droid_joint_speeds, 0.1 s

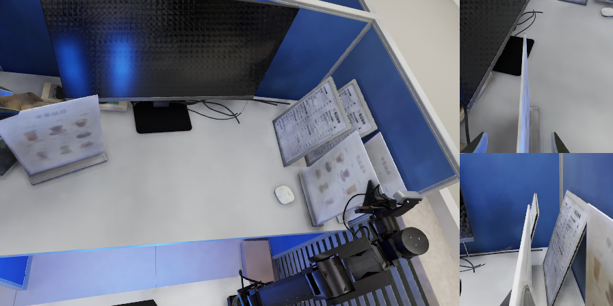R joints -79 98 57 58 -78 21, 242 -654 291, 100 -4 2, -4 -100 -7, 3. L joints 8 107 124 -80 56 62, 417 217 346, 34 -79 -52, -92 -38 -2, 45. Camera 10 -7 878, 46 -33 -82, -15 -94 30

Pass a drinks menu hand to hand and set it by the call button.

[-0.01, 0.03, -0.07, 0.04, -0.07, 0.01, 1.00, -0.02, 0.04, 0.06, -0.06, -0.03, 0.06, 0.48]
